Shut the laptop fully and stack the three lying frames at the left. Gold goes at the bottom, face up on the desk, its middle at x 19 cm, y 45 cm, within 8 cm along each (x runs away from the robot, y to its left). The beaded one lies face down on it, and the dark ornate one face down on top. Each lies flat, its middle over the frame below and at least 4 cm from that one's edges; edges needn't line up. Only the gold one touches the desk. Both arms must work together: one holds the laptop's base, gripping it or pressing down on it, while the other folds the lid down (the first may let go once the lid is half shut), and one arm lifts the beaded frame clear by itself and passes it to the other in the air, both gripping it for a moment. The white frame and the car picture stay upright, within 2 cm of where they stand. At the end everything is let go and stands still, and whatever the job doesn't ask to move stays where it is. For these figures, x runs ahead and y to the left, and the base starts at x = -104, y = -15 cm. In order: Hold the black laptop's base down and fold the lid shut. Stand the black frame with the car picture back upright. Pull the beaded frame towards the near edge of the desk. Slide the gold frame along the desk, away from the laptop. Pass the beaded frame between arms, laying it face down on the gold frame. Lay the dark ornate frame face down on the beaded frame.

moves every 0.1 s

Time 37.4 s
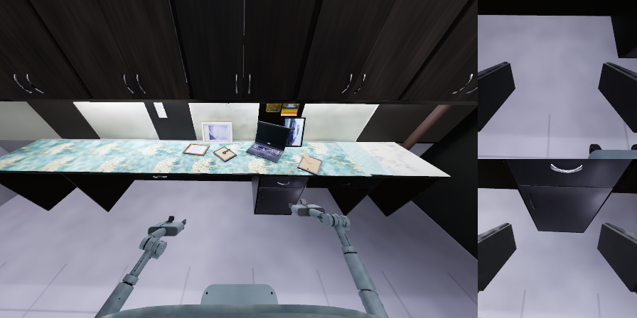C539 R596704379498573568600500503088e605651239 L398718357499576565600501500087e393652219 E500540

R495497503500497497500e499500504
R479484513500488487500e496499517
R468470523500479475500e494497531
R465454531501474466500e492494542
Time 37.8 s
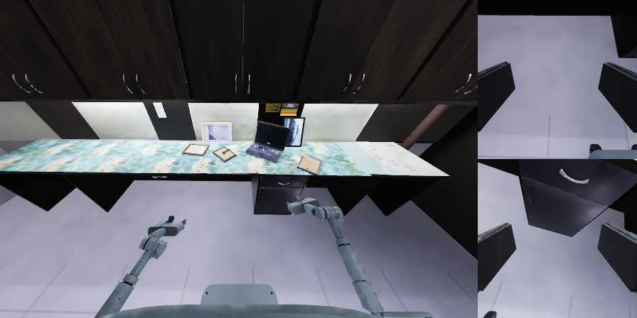C539 R590697384505574567593472524088e604650247 L398718357499576565600501500087e393652219 E500540

R466438535502473459500e491490549
R474426535503476455500e491487552
R480418533504480456500e492484550
R485419527505485461500e493483544
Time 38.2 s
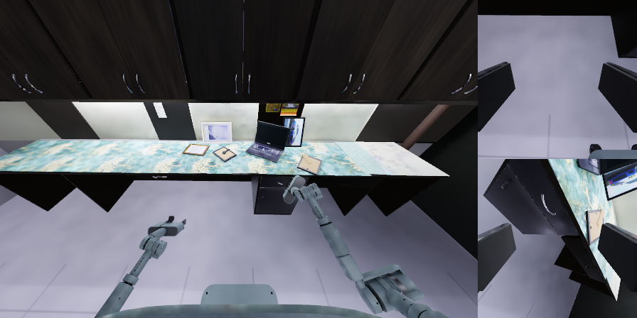C539 R583667397529562573544424548088e602645266 L398718357499576565600501500087e393652219 E500540

R489430520505491470500e495485534
R491455511503495482500e495490522
R492481505502497494500e497496508
R494495502
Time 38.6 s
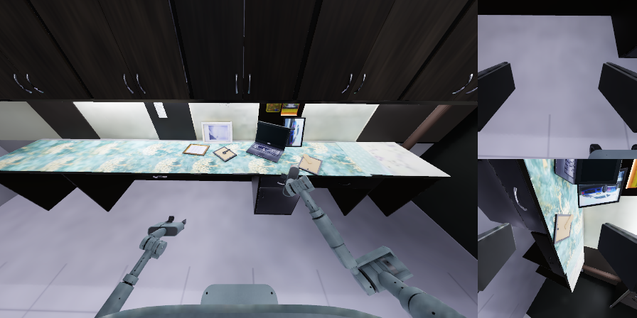C539 R582652401538552577522414547088e601642274 L398718357499576565600501500087e393652219 E500540

R495497502
R495498502
R495498501
R497498500
R498499501
hold
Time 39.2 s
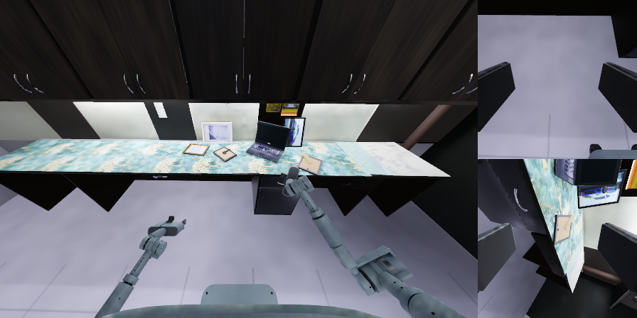C539 R581652401537551577522414547088e601642274 L398718357499576565600501500087e393652219 E500540

hold
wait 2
L506501502500500498500e501500503
L524503509499500493500e503501511
L546504518499500486500e506502522
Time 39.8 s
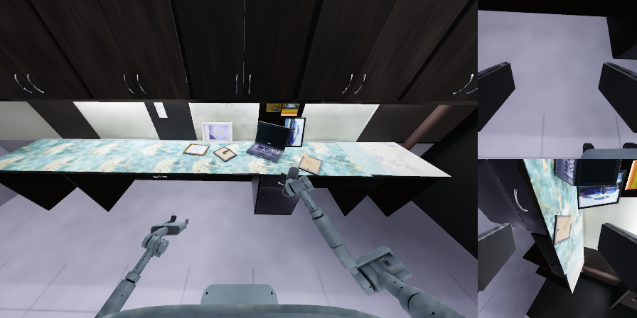C539 R581652401537551577522414547088e601642274 L405719360505577564600493500087e393652223 E500540

L567502525498501481500e509502531
L584498529496501477500e511501540
L596491532495501473500e513499547
L604484531494502472500e515496550
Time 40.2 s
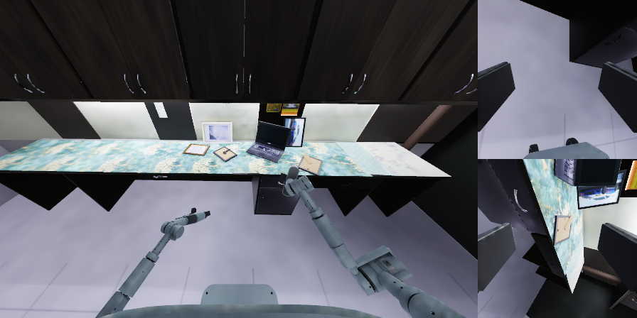C539 R581652401537551577522414546088e601641274 L443717371535573558590457501087e398652240 E500540

L606474529493502472500e516493553
L604467524491502473500e516489554
L599462519489503475500e516485554
L589459515489504478500e515483552
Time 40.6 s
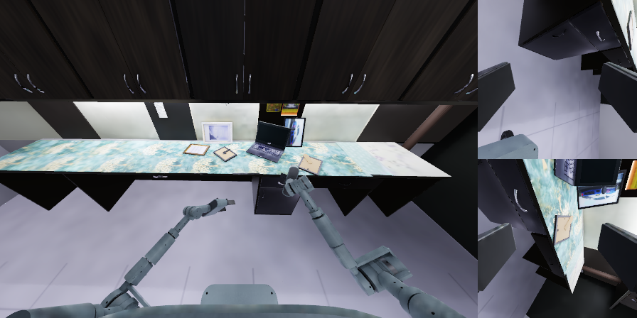C539 R581652401537551577522414546088e601641274 L487704380564561546566425508087e405647262 E500540

L575461510489503481500e514481545
L562463508490502485500e513482539
L549469505491502489500e511483532
L535477503493501491500e508487523
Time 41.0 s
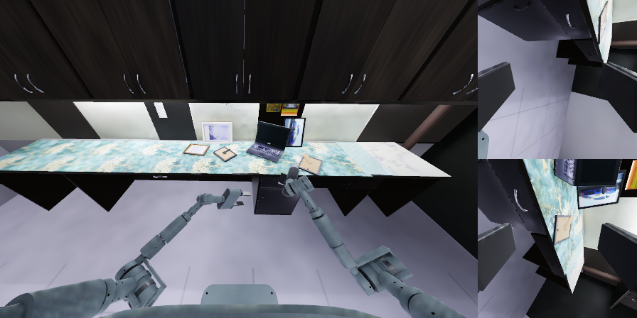C539 R581652401537551577522414546088e601641274 L512689383578552536549414518087e410640277 E500540

L519486503496501495500e504492513
L507494501e502497505
hold
hold
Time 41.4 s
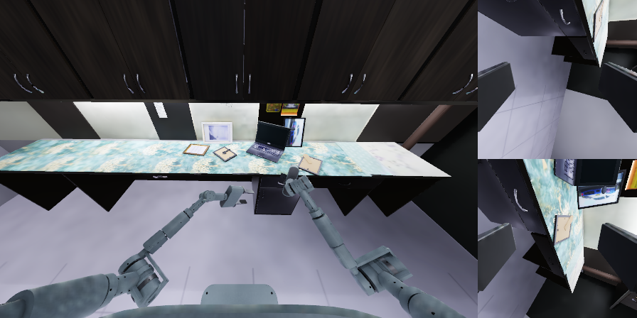C539 R581652401537551577522414546088e601641274 L516687383580550534546414520087e411638280 E500540

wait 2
B505500500
B510501500
B515501500
B518501499
B519501499
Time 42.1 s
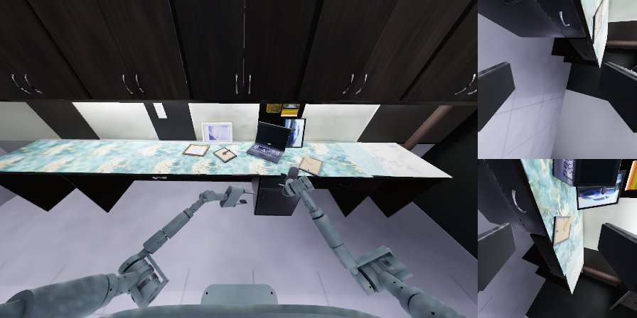C540 R583657392538551577522414546088e602647266 L518692375580550533546414520087e412644273 E500540

B519501499
B519501498
B519502498
B519502498
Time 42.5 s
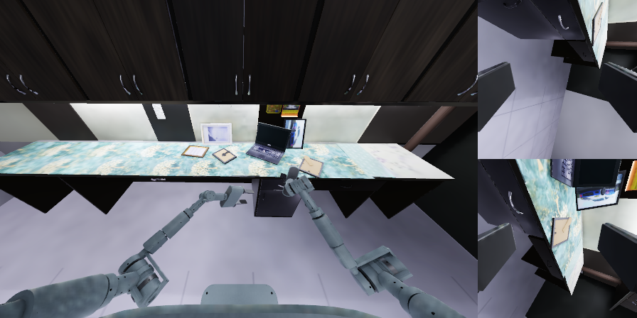C539 R581651401538551577522414546088e600641274 L516686384580550533546414520087e410637282 E500540

B519502498
B519502498
B519502498
B519502499
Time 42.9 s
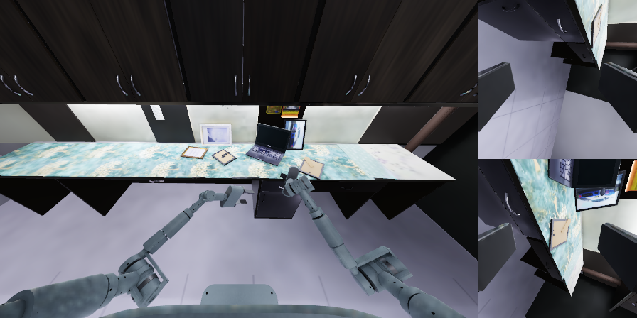C540 R580658398537551577522414547088e600648271 L515693380579550534546414520087e410645277 E500540

B519502499
B519502499
B519502498
B519502498
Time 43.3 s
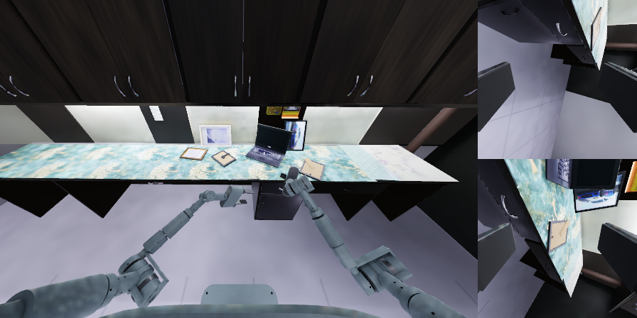C538 R584652399538551577522414546088e603642273 L519687382580550534546414520087e414638279 E500540

B519502498
B519501498
B519501498
B519501498
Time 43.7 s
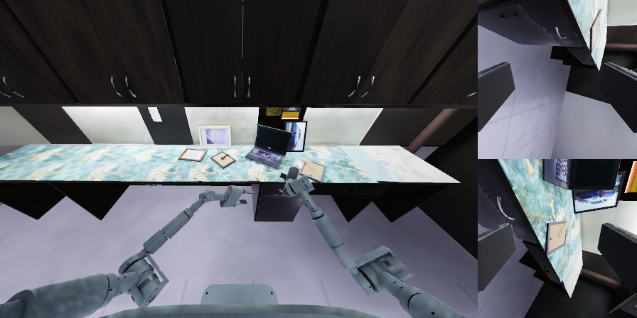C539 R584655399538551577522414546088e603645272 L519690382580550533546414520087e413641279 E500540

B519502499
B519502499
B519502498
B519502498
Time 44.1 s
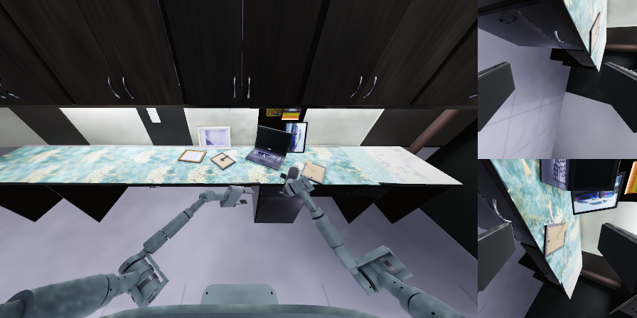C539 R583654400537551577522414547088e604644273 L518689382579550534546414520087e414641279 E500540

B519502498
B519502498
B519502498
B519502499
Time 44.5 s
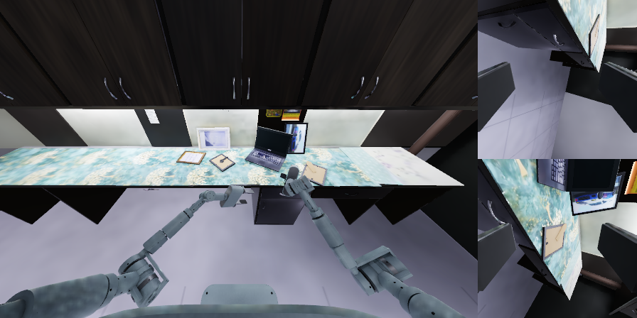C540 R583654398537551577522414546088e603644271 L518689380580550534546414520087e413641277 E500540

B519502499
B519501498
B519501498
B519501498
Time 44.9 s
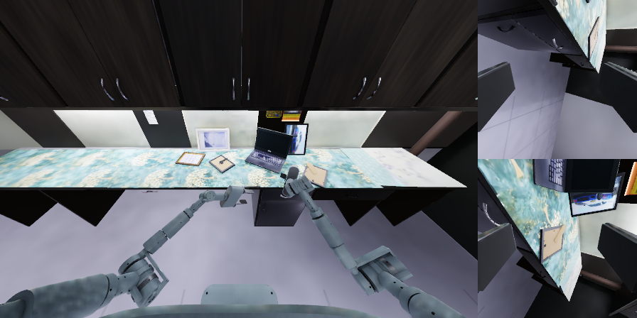C540 R582654400537551578522414547088e603644274 L517689382579550534546414520087e413640278 E500540

B519502498
B519502498
B518502498
B518502499
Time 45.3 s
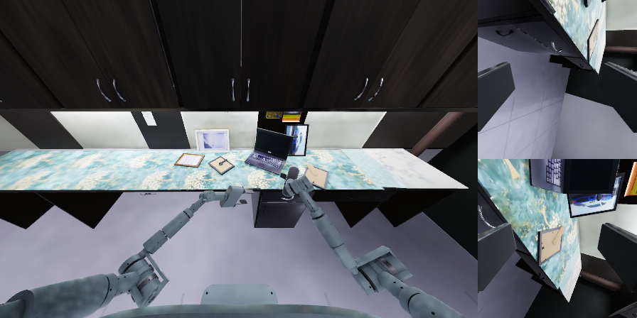C539 R582653397537551577522414546088e601642271 L516687380580550534546414520087e412639277 E500540

B518502499
B519502499
B519502498
B519501498
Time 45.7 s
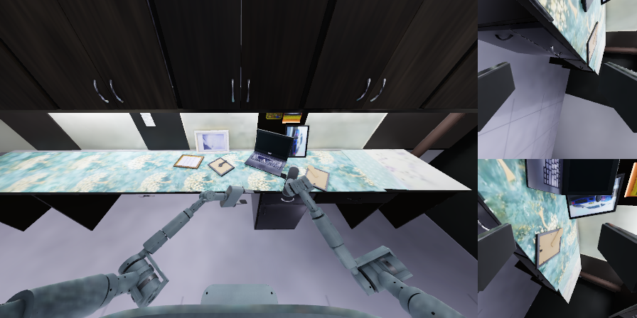C539 R582655400537551577522414547088e602644273 L517690382579550534546414520087e413641278 E500540

B519501498
B519501498
B519502498
B519502499
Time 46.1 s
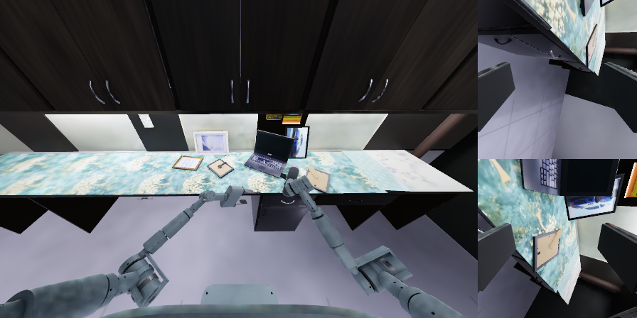C540 R584655397537551577522414547088e604644270 L519690379579550534546414520087e414641276 E500540

B519502499
B519502498
B519502498
B519501498
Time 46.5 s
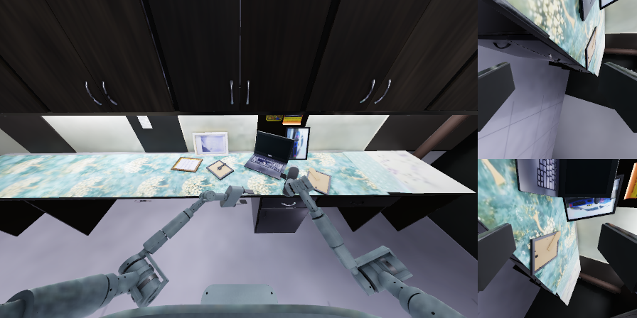C540 R580657397537551577522414546088e599647270 L514692380580550534546414520087e409644277 E500540

B519501498
B519501498
B519502499
B519502499
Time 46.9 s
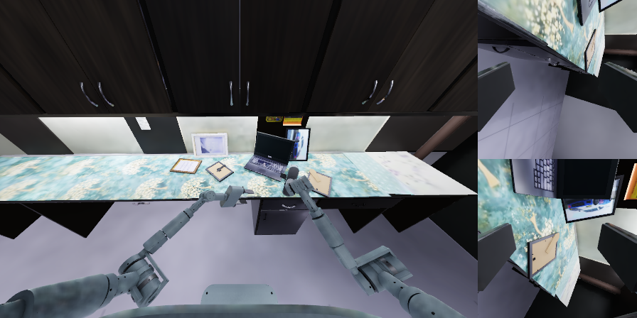C540 R581659401537551577522414547088e601649274 L516694383579550534546414520087e411646279 E500540

B519502498
B519502498
B519501498
B519501498
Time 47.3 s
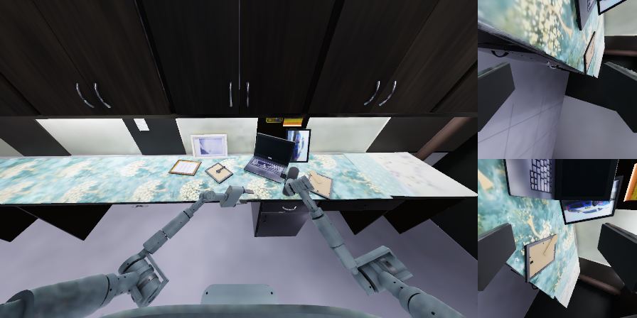C540 R579653400538551577522414546088e598643273 L514688383580550533546414520087e408640281 E500540

B519501498
B519502499
B519502499
B519502498
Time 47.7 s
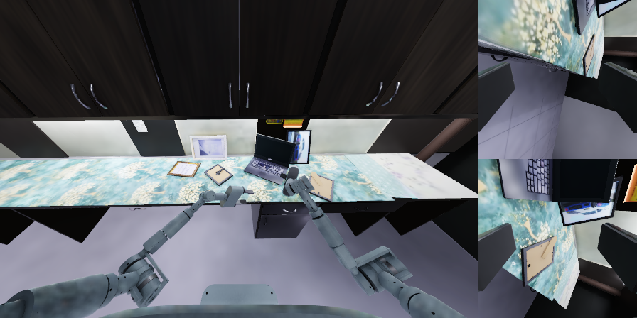C539 R580655401537551577522414547088e600645275 L515690384580550534546414520087e410642281 E500540

B519501498
B519501498
B519501498
B519501498
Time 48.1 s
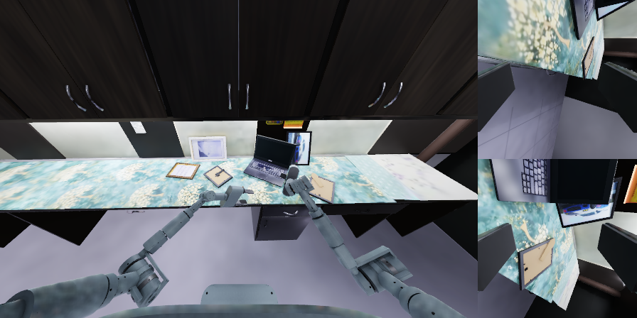C540 R581658397537551578522414547088e601648270 L516693379579550534546414520087e412645275 E500540

B519501499
B519501499
B519501498
B519501498
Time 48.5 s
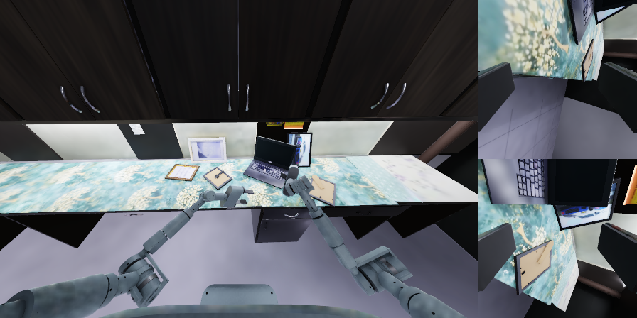C539 R582654399537551577522414546088e602643273 L517689382580550534546414520087e412640279 E500540

B519501498
B519501498
B519501498
B519501498
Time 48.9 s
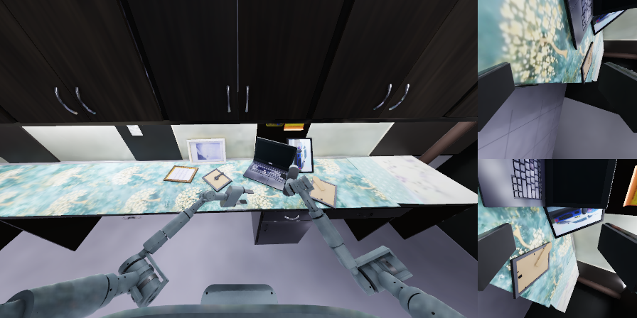C539 R584655397537551577522414546088e603644270 L518690379580550534546414520087e413641276 E500540

B519501499
B519501499
B519501498
B519501498
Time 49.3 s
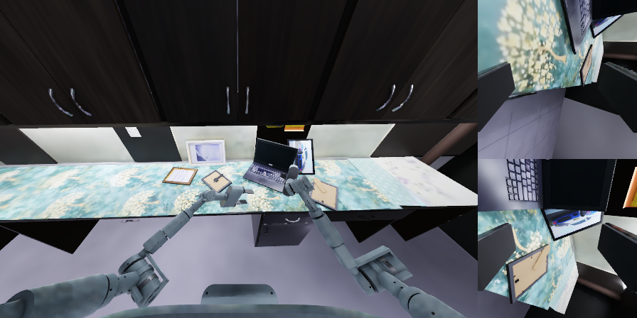C539 R584652403537551577522414547088e604642276 L519687385579550534546414520087e414639282 E500540

B519501498
B518501498
B518501499
B518501499
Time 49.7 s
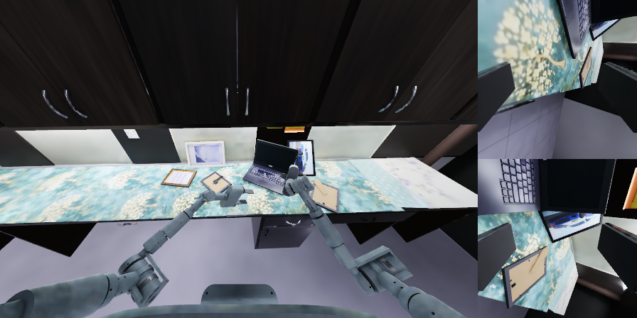C540 R580655395539551576523414546088e597645268 L514690379580550532546414519087e407641278 E500540

B519501498
B519501498
B519501498
B519501498
